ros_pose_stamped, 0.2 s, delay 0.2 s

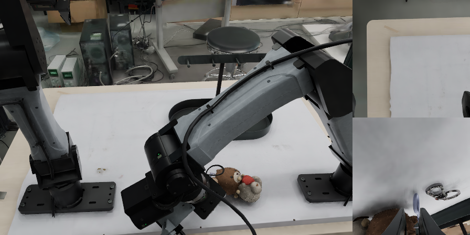R -16 23 37, 52 -23 -82, 68 69 23, 15. L 276 361 303, 46 1 -89, 1 -100 -1, 98. Camera -392 93 557, 77 -4 -64, -5 -100 0
right_pose: {position: {x: -0.0155, y: 0.0227, z: 0.0369}, orientation: {x: 0.393, y: 0.870, z: 0.001, w: 0.296}}
right_gripper: {position: 0.0145}
left_pose: {position: {x: 0.2757, y: 0.3608, z: 0.3032}, orientation: {x: -0.971, y: -0.006, z: -0.239, w: 0.005}}
left_gripper: {position: 0.0982}

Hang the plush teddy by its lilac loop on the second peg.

right_pose: {position: {x: -0.0054, y: 0.0195, z: 0.0256}, orientation: {x: 0.399, y: 0.869, z: 0.003, w: 0.294}}
right_gripper: {position: 0.0134}
left_pose: {position: {x: 0.2757, y: 0.3608, z: 0.3033}, orientation: {x: -0.971, y: -0.006, z: -0.239, w: 0.005}}
